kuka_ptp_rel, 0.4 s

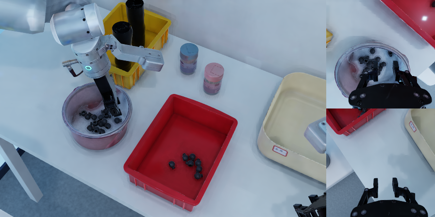R joints 109 87 -105 -102 37 40 67, 393 -347 194, 24 40 -89, 86 -51 0, 27. L joints -109 31 116 -93 -114 62 9, 446 105 112, 10 -14 -98, -76 -66 2, 26. Camera 33 -265 853, 50 30 -81, 51 -86 0

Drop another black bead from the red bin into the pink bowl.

L: PTP_REL {A1 -1.58, A2 -15.86, A3 1.81, A4 4.63, A5 -16.45, A6 -5.63, A7 9.67}
L: GRIP(27.7)
